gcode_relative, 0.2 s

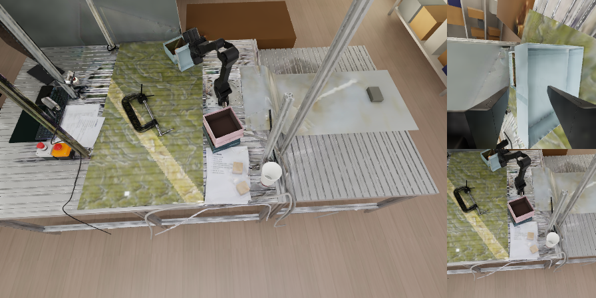R 210 -321 150, 41 -74 -53, -31 44 -85, 52. Camera 2 865 1084, 0 -45 -89, -100 0 0

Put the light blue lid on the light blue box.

G91 G1 X-3.3 Y-5.0 Z2.2 A6.1 B3.9 C1.4 S52.1
